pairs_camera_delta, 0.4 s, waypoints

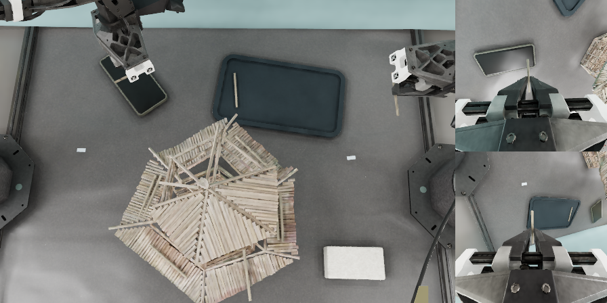R 293 -103 691, -37 26 89, -93 -10 -36, 3. L -179 -154 764, 5 45 89, 52 75 -41, 3. Camera 803, 0 -28 -96

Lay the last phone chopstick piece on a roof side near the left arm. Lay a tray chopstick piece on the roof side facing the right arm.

R: position x=-7 y=+95 z=-59 rotation rx=-0.5 ry=-10.9 rz=+3.0 grip=-3 | L: position x=+43 y=+21 z=-64 rotation rx=-8.5 ry=+7.3 rz=-0.2 grip=-3
